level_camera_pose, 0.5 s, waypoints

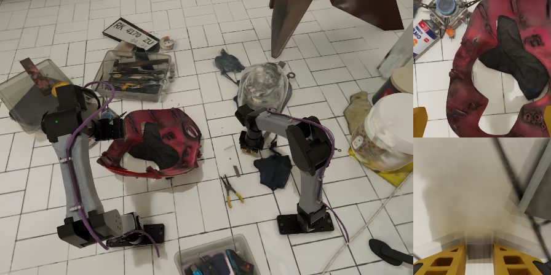R 169 971 498, 0 100 -1, 94 0 -33, 18. L -338 674 416, -4 89 46, 100 0 10, 93. Camera 984, -1 87 50, 100 2 0
R542743375500600499594500467018 L416668354496589546600500510093

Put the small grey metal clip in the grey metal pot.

R549726373501600498589498455013
